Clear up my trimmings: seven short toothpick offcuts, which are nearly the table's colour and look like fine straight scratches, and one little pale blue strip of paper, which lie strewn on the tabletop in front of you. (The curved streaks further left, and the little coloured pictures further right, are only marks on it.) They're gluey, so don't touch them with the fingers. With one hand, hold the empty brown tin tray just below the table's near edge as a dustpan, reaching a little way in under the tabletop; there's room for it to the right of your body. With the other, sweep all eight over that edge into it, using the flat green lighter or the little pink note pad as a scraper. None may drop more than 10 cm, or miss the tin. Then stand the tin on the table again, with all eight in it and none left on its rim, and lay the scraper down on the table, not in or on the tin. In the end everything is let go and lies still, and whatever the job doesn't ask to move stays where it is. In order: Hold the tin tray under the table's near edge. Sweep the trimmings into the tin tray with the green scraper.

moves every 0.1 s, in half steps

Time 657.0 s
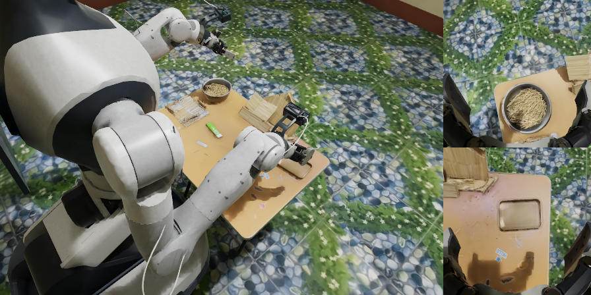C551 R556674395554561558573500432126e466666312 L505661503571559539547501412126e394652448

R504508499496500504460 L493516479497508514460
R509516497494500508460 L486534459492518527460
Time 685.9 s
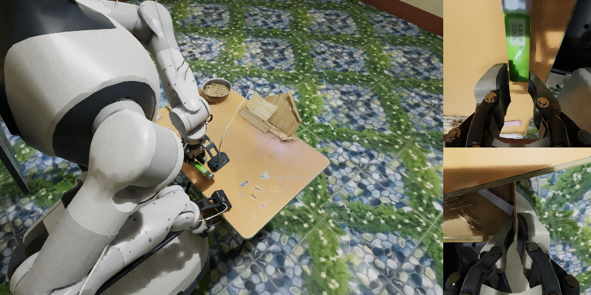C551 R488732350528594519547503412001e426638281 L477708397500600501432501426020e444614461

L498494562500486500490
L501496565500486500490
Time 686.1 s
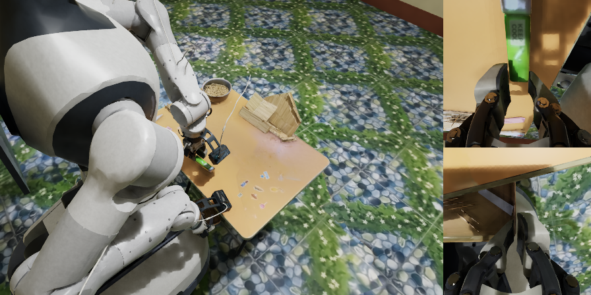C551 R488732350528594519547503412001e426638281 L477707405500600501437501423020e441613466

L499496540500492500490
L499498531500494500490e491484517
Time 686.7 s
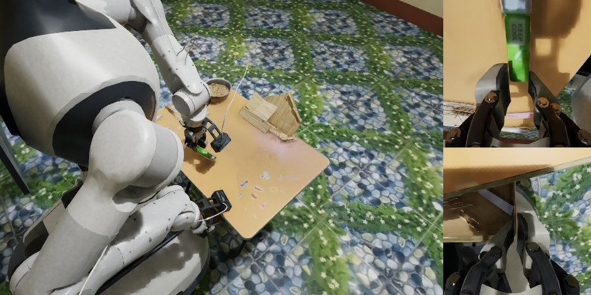C551 R488732350528594519547503412001e426638281 L477707414501600500442501418020e436610472

L498500518500496500490
L498498516
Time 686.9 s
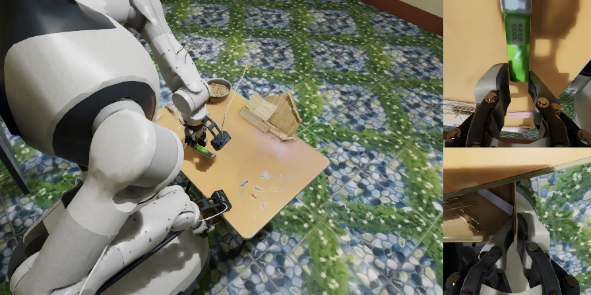C551 R488732350528594519547503412001e426638281 L477707415501600500443501418020e435610473

L498498516
L500498514500496500490
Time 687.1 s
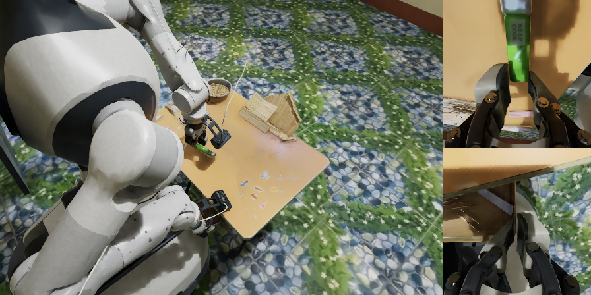C551 R488732350528594519547503412001e426638281 L477707417501600500444501417020e435609474

L498500513
L500498508
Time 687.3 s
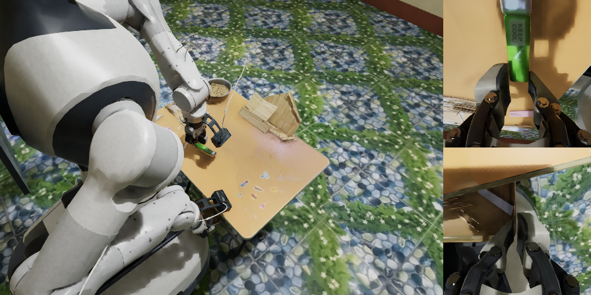C551 R488732350528594519547503412001e426638281 L477707418501600500445501417020e434609474

hold
hold
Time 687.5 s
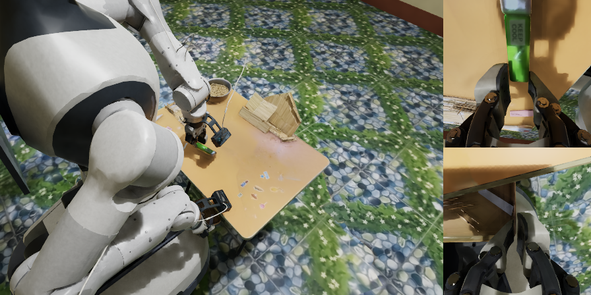C551 R488732350528594519547503412001e427637281 L477707418501600500445501417020e434609474

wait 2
R503500477503490503499 L499508501
R508500454504480504499 L500518500
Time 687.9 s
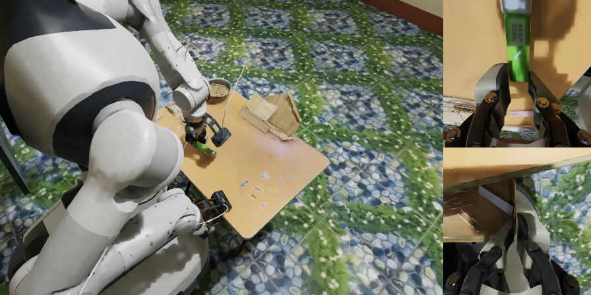C551 R488732349527594522550506414001e427637280 L477707418501600500445501417020e434609474

R514502434501478501499 L499524501
R512502437501476501499 L497522500
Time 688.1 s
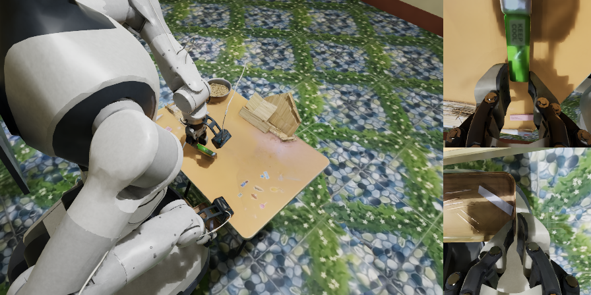C551 R489732342523594526559508420001e431632273 L477709418501600500445501417020e434610474

R514486437501478501499 L497518500
R519470438500480500499 L497516500
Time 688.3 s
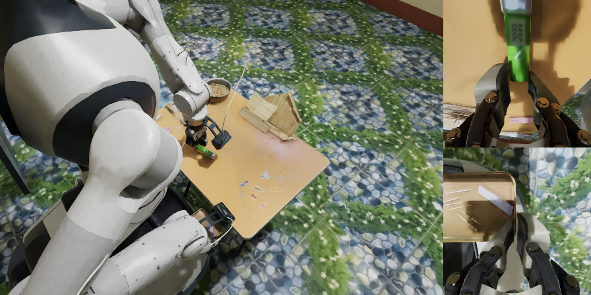C551 R490731337521594528564509423001e433629270 L477710418501600500445501417020e434611473

R525450454500486497499 L497514500
R526438467500492497499 L497512500
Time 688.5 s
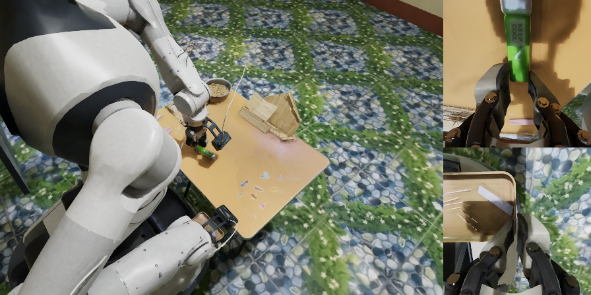C551 R493725332520593530568509428001e434623266 L477712418501600500445501417020e434612473

R519450479e483472497 L497510500
R518452478499494499499e473476504 L497506500
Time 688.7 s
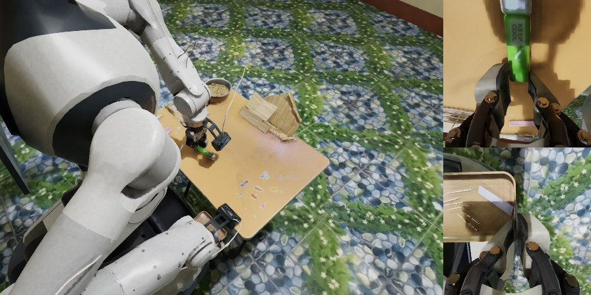C551 R495720330519593531570509429001e433619265 L477712418501600500445500416020e434612473

R519442476500494497499 L497504500
R520450481499496496499 L499504501
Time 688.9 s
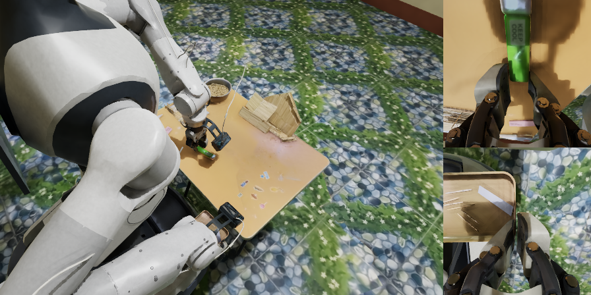C551 R497714328520593531572508431001e431617265 L477712418501600500445500417020e434612473

R530460497e481512515
R543458514497498497499e487542524
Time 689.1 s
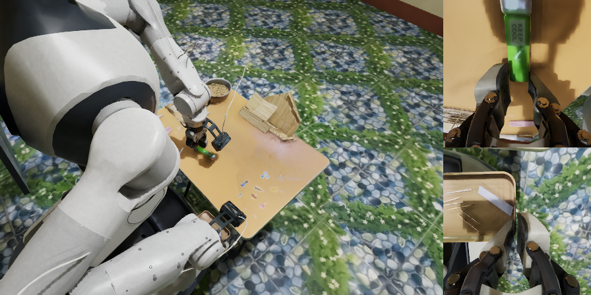C551 R498712327518594530572508431001e430617265 L477712418501600500445501417020e434612473

R560468540499502493499
R558488555499504496499
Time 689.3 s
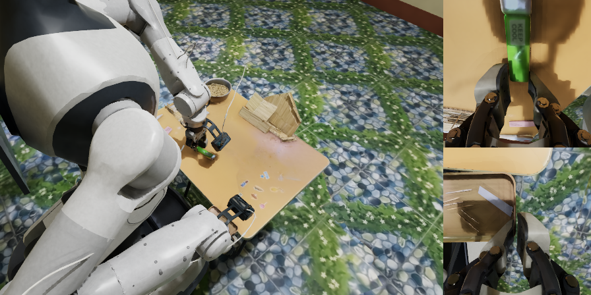C551 R505708331521594528572505430001e432624267 L477713418501600500445501417020e434612473

R541498549
R540498548500504497499e535564522
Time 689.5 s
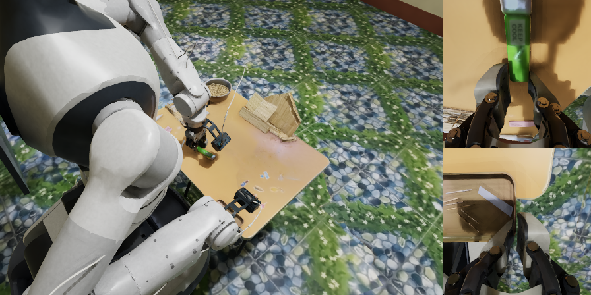C551 R509708336522594527571504430001e437631269 L477713418501600500445501417020e434612473

R544502549497506497499e545572529
R540498548
